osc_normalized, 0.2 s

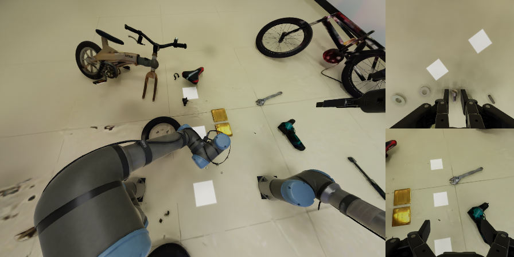R 370 -517 422, 48 -2 -87, 0 -100 2, 87. L 228 -67 20, 0 1 -100, 87 -49 0, 24. Camera 105 87 807, 37 -3 -93, -1 -100 3

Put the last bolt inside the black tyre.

[0.000, 0.000, 0.000, 0.000, 0.000, 0.000, -1.00, 0.001, 0.000, -0.013, 0.000, 0.000, 0.000, 0.47]
